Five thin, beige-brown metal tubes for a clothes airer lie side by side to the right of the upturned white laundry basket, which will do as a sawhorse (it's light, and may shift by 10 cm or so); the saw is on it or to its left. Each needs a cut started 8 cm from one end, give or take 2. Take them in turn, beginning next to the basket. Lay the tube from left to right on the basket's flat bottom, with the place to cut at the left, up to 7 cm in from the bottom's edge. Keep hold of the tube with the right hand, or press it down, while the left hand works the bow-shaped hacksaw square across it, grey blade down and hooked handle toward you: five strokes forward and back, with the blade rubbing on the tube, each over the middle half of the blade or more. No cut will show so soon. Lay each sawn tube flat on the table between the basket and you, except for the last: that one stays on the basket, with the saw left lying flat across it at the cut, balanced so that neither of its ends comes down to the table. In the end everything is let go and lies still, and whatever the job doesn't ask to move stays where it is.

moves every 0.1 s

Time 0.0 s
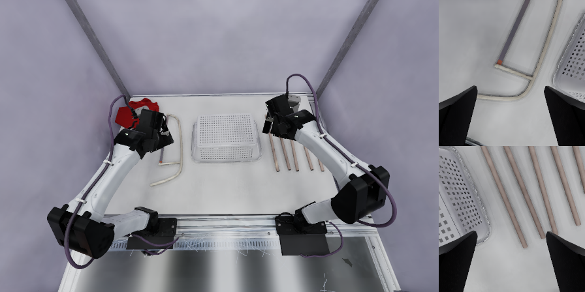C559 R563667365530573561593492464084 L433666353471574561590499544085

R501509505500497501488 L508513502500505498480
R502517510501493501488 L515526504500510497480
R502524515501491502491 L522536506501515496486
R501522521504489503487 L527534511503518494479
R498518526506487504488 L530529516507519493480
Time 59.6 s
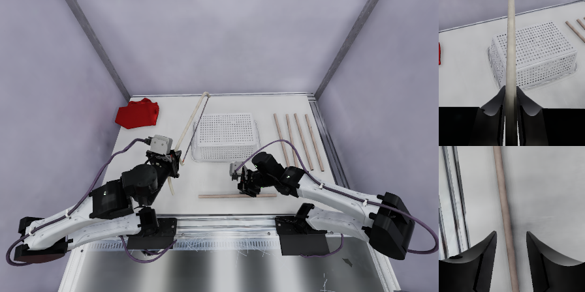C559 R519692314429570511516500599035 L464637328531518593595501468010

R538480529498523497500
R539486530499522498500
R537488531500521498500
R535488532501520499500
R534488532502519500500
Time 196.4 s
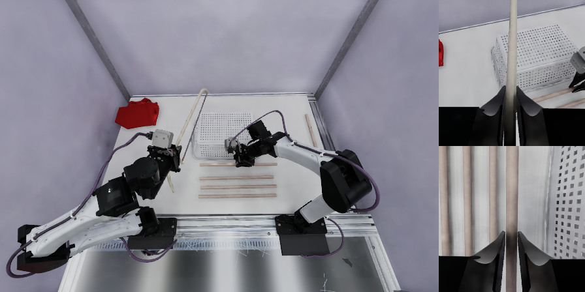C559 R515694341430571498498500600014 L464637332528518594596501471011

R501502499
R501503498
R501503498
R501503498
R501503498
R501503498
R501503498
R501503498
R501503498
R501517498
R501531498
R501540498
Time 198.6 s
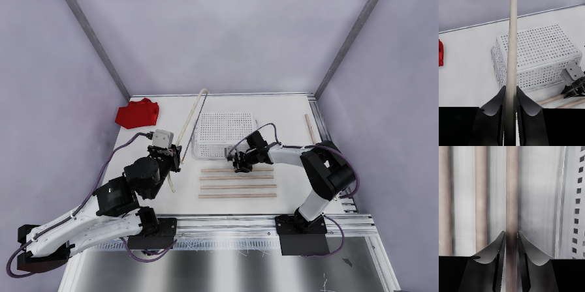C559 R515712342429571499498499600014 L464637333528518594596501471011

R503515496499501498522
R503512496498501498520
R504511495497501498500
R505512494497501497500
R505512493497501497500
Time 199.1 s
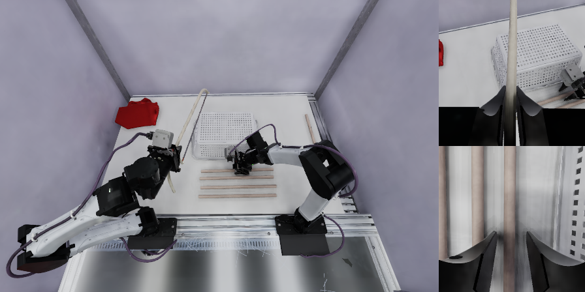C559 R514712343428570500498498600035 L464637333528518594596501471011

R505511493497501497500
R506488494497501497500
R507466494496501497500
R511445496496508497500
R511424502499515498500
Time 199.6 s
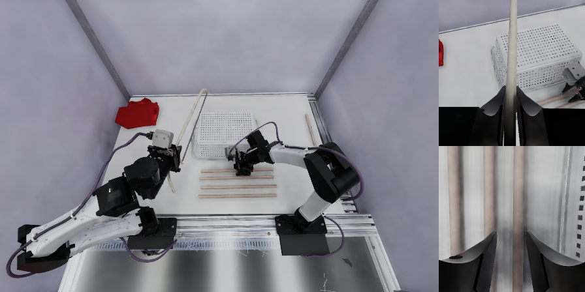C559 R516706340430571498499502600035 L464637333528518594596501471011

R526425510502523499500
R544439512500528498500
R556465512498528497500
R557484511496526497500
R553494507497522497500
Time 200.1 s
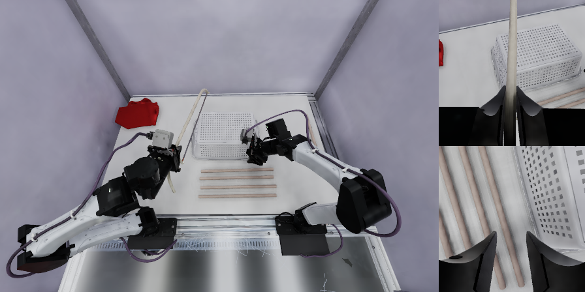C559 R530688346431569521529499596035 L464637333528518594596501471011

R551500504497521497500
R550498504498520498500
R549496507499520498500
R549496509500519498500
R548497509500519498500
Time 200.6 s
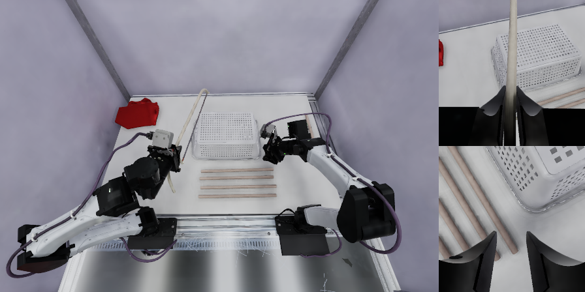C559 R549688350439571536552501585035 L464637333528518594596501471011

R548499509500518498500
R546499511500518498500
R546499513501518498500
R544500515501517499500
R544502518501517498500
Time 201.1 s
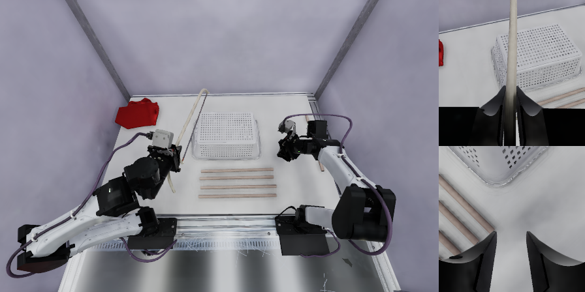C559 R567689354450571549571502570035 L464637333528518594596501471011

R544504522501518498500
R543502526502518498500
R545499529503519498500
R547496532504520497500
R548493535505520497500
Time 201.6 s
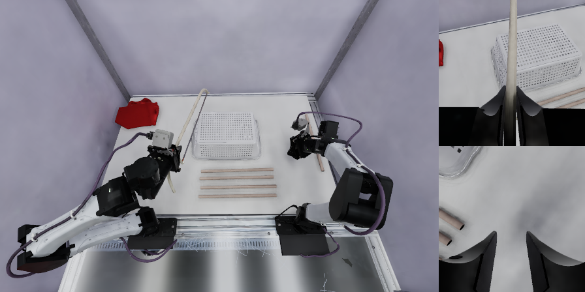C559 R582695359460574555585506553035 L464637333528518594596501471011

R549490538506520496495
R550489538506520496495
R551490537506521496500
R552490536506521496500
R553490536505522496500
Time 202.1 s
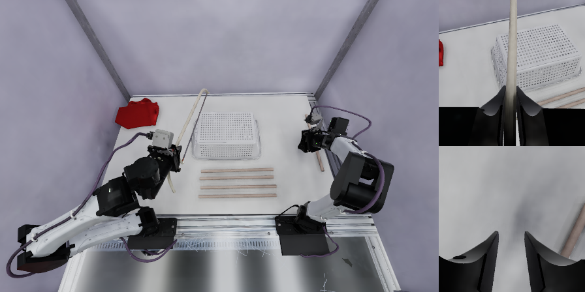C559 R598698368474574562594506533030 L464637333528518594596501471011

R552489535505521495500
R540487529505516495500
R537487526505515495500
R535487524505514496500
R536487525505514496500
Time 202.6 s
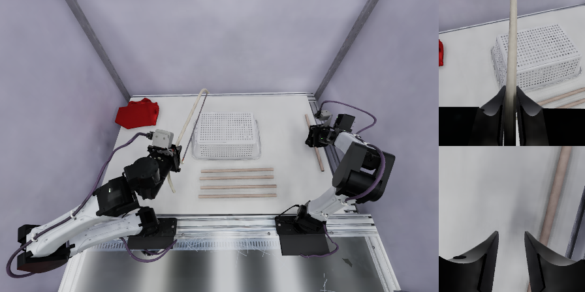C559 R609700375485574565598505517030 L464637333528518594596501471011

R535487523505513496500
R530486520505512495500
R527485519505510495500
R525484518505509495500
R522484516505508496500
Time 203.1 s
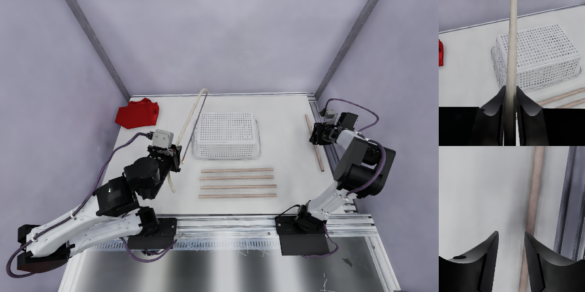C559 R615701378492574566600504508030 L464637333528518594596501471011

R522484515505508496500
R521484515505507496500
R522484516505507495500
R521484515504507495500
R519484514504506495500
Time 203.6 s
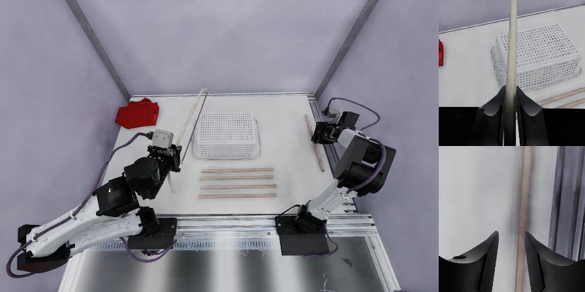C559 R618702380495574567600504504030 L464637333528518594596501471011

R517484513504505496500
R515484511504504496500
R514484510504504496500
R513484510504504496500
R513484510504504496500
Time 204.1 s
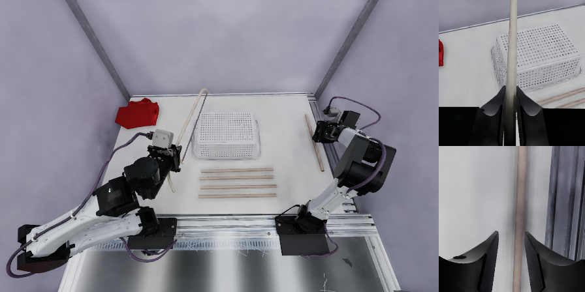C559 R619701381497574567600503502030 L464637333528518594596501471011

R511486508504503496500
R508490505503502497500
R504495502
R502496502
R500496502
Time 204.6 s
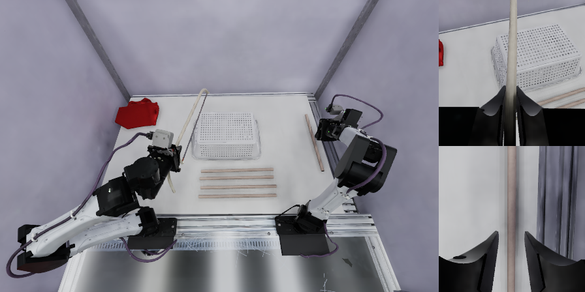C559 R622699382500573569600500500030 L464637333528518594596501471011

R500496501
R500496501
R499497501
R499497501
R499497501
R499497500
R499497500
R500497500
R499498500
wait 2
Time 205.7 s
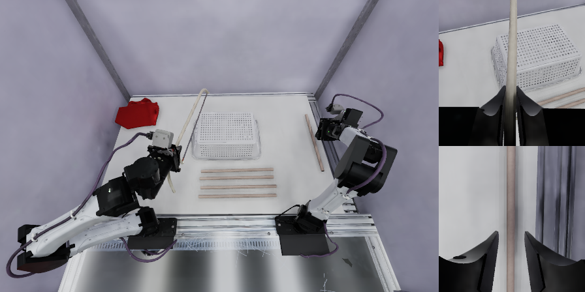C559 R622698383501572569600500499030 L464637333528518594596501471011

hold
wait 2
R499515504
R499530508500501501500
R499530507
R498540501497501502500
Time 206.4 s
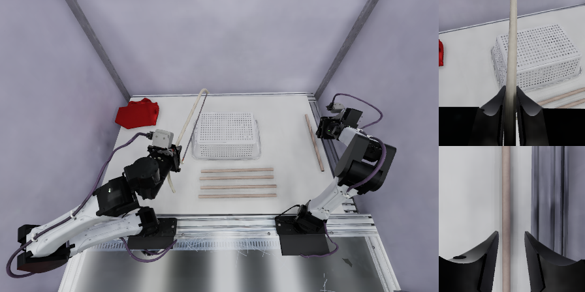C559 R623698386502569573600498499030 L464637333528518594596501471011

R496545495495501503500
R495543493495501502500
R495542493495501502500
R495538492495501502500
R495535493495501502500
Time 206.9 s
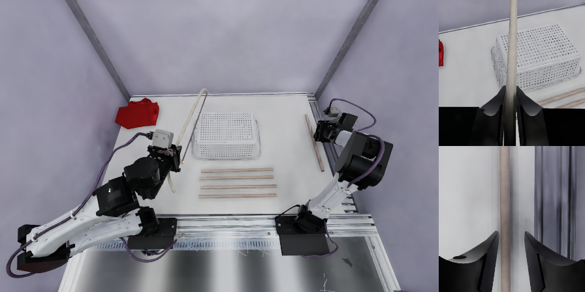C559 R624705386502569573600498498030 L464637333528518594596501471011

R495535492495500502500
R495535492494500502500
R494536490494500503495
R494536490494500503495
R493532489494500502471
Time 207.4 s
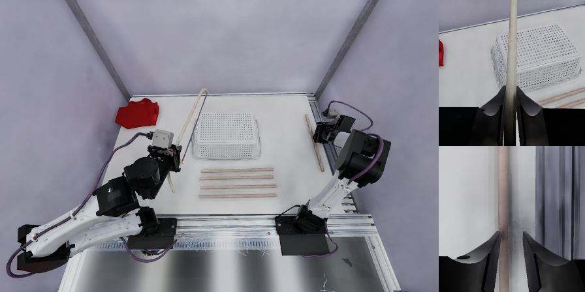C559 R624709387503568573600498498026 L464637333528518594596501471011

R493529489494500502474
R493530487493500503485
R493530487492501503500
R493530487492500503500
R492530486492500503500
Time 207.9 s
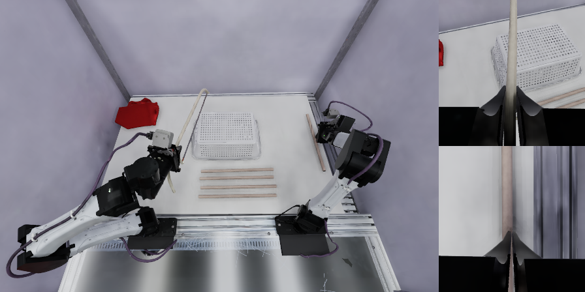C559 R625709388504566575600497498000 L464637333528518594596501471011

R491507486492500503500
R488484484491500504500
R476463483491495504500
R470437491496491502500
R461420500502485500500
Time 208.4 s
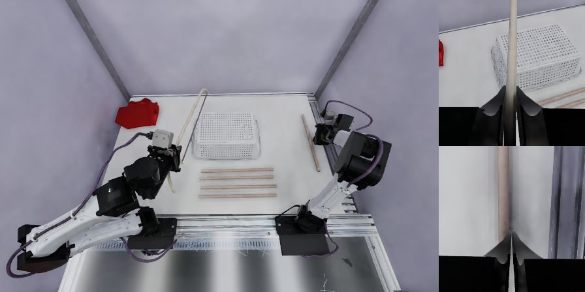C559 R618706383498574567600501501000 L464637333528518594596501471011

R471434505504487499500
R462445501503483500500
R454453496501481500500
R443448495501477500500
R438435498504475500500
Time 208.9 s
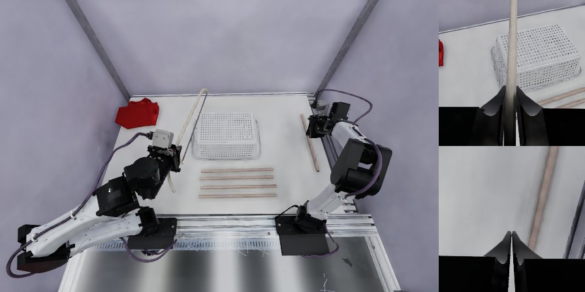C559 R602691383485575564598502521000 L464637333528518594596501471011

R457442501506481500500
R458445498506482500500
R459457494504483500500
R453459494503482500500
R449456496505481501500
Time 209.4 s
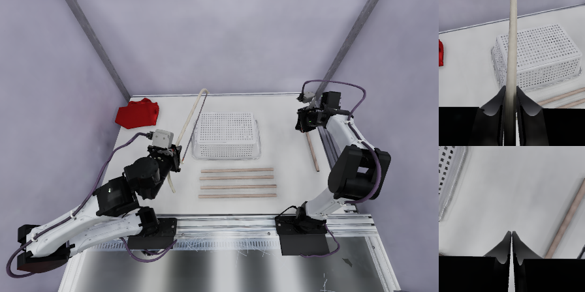C559 R588681383473575560592502538000 L464637333528518594596501471011

R450459496506482501500
R451463495506482501500
R451467495506482501500
R450470496506482501500
R450471497507483502500
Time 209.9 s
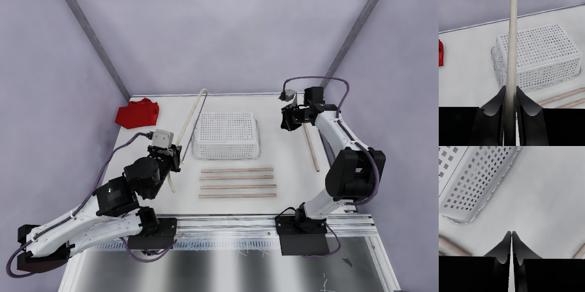C559 R567677381460575552581503558000 L464637333528518594596501471011

R450473497507483502500
R450475498506483502500
R450475499506483502500
R450478500506483502500
R451483499504483502500
